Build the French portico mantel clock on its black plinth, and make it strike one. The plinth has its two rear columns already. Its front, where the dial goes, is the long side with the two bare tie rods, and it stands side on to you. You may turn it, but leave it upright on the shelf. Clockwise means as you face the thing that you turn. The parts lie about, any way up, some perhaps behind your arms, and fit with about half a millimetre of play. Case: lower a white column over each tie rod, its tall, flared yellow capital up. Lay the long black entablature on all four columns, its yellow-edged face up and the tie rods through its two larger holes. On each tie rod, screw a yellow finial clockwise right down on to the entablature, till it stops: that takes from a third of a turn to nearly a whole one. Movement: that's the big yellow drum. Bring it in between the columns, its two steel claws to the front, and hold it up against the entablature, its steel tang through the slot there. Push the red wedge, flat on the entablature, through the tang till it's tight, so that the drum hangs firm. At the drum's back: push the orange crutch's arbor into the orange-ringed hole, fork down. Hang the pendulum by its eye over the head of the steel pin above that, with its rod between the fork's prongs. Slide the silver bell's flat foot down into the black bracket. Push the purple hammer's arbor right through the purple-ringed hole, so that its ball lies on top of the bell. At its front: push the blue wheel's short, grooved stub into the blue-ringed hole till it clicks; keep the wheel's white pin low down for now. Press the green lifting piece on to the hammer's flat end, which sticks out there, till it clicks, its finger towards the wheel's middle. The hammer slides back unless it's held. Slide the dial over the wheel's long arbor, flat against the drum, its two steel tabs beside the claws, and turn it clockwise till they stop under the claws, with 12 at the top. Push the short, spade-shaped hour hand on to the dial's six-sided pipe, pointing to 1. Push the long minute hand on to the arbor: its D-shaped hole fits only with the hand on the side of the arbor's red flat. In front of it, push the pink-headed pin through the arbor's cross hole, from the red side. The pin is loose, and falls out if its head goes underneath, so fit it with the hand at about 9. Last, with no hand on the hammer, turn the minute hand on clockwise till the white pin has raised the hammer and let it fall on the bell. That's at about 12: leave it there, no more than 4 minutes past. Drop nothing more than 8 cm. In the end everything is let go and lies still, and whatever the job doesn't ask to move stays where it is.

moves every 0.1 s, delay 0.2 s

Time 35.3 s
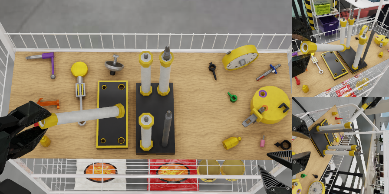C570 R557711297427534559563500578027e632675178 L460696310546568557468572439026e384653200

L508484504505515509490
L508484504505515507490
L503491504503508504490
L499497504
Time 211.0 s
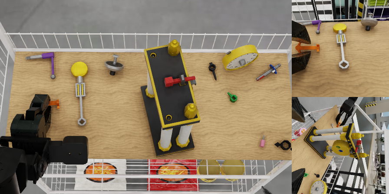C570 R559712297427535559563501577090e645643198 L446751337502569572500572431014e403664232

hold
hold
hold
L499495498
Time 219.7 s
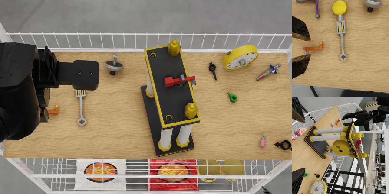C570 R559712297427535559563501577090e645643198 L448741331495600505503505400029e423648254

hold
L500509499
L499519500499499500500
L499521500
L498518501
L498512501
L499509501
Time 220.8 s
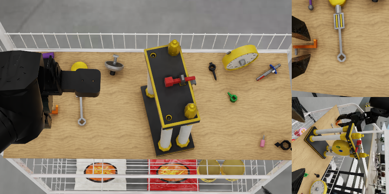C570 R559712297427535559563501577090e645643198 L447751330495600504504504400029e427653254

L500500501501500500477
L500500501501500500477
L500500501500500500483
hold
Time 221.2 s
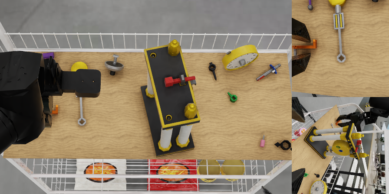C570 R559712297427535559563501577090e645643198 L448752331495600504504504400016e427654254

hold
hold
hold
L501495499501500500506
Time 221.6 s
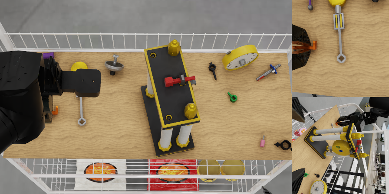C570 R559712297427535559563501577090e645643198 L447752331495600504504504400005e427653254

L502490498
L504481498
L506475497
L505483498
L502494500
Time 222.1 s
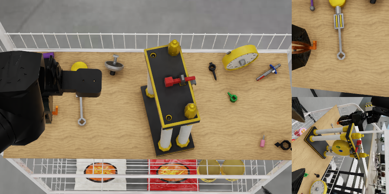C570 R559712297427535559563501577090e645643198 L448747329494600504504504400005e425651254

hold
hold
hold
hold
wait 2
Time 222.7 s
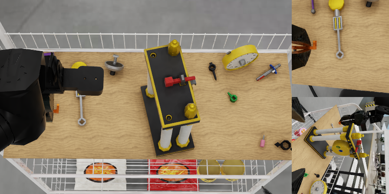C570 R559712297427535559563501577090e644643198 L449744329495600505504505400005e423649254

hold
R486502502497503505460 L503490498500499497500
R471504505493506509460 L507481497500499495500
R473502502495504508460 L507483500501499497500
R474501503496504508460 L513489496501498492500
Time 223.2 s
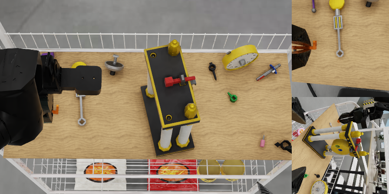C570 R555713298428534561566506575077e644646199 L450742328497600504505504400005e422649253

R470504505493507510474 L518491491501497486500
R474502501494504508484 L512493495502497490500
R475501502495504508494 L517494494502498490500
R470504506494507510500 L522493491501497486500
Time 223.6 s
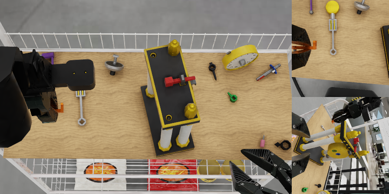C570 R544714299429530564570521568030e641655202 L454737327510599506510506401005e416648250

R474503501495504508500 L513495493501497490500
R475504501494504508500 L515495493502498490500
R470505505493506510500 L521493491502497486500
R475504502495504508500e486526501 L514495493501497490500
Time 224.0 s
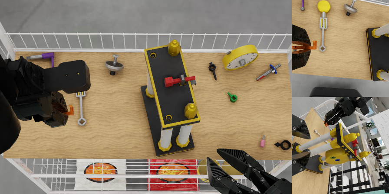C570 R533715300431527567572535561027e637664205 L461735324525596510515506401005e410649245

R478505503495505508500e484526499 L515495493501498490500
R473505506493507510500 L520493492502497486500
R476503503494505508500 L513495493501497490500
R477504503495505507500 L515495492501497490500
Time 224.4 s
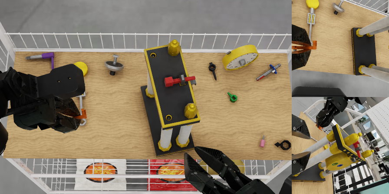C570 R522717302433524570571549551027e630675206 L468732321541590514521505402005e405652240

R471505505493507510500 L520492492502496486500
R476505502494504508500 L512496493501497490500
R477505503495504507500 L514495493501498490500
R472507506493507510500 L520491492502497487500
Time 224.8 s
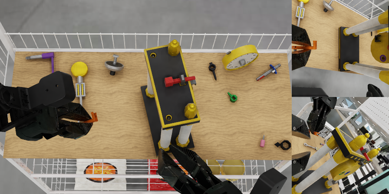C570 R511718303436522573567562540027e621686207 L474730319555582518527504404005e401655235

R475505501494505508500e473523496 L513496492501497491500
R481506503495504506500e475519495 L505499496500499496500e498508494
R481504507495505508500 Le501506498
R480505505495505508500
